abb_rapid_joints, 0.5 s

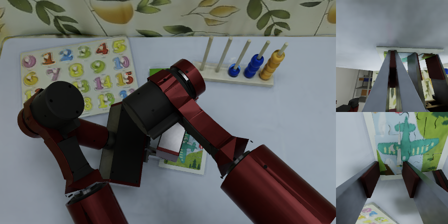R joints -4 134 52 12 -143 -76 -34, 509 67 17, 1 1 -100, -95 32 -1, 36. L joints -129 -137 61 -96 9 126 -80, 455 98 21, -9 -71 -70, 99 -13 1, 0. Camera 327 106 655, 35 -4 -94, -4 -100 3
T_ROB_R: MoveAbsJ [-4.3,134.0,51.7,11.7,-143.4,-76.4,-34.0], vmax, fine, tool0;
T_ROB_R: g_MoveTo 36.4;
T_ROB_L: MoveAbsJ [-128.7,-136.8,61.2,-96.2,9.4,126.3,-80.3], vmax, fine, tool0;
T_ROB_L: g_MoveTo 0.0;

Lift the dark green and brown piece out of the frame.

T_ROB_R: MoveAbsJ [-3.0,133.7,52.1,11.1,-143.1,-77.9,-34.0], vmax, fine, tool0;
T_ROB_R: g_MoveTo 30.5;
